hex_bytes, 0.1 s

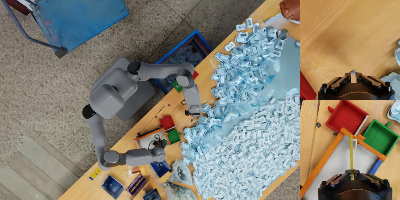R 83 1896 -395, 5 99 9, 84 1 -54, 5. L 330 1971 -191, 1 97 -26, 100 0 3, 10. Camera 2011, 1 100 -4, 100 -1 0

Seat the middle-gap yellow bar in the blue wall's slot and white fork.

8057FE8198007D1803FFF800800800800800800FFF
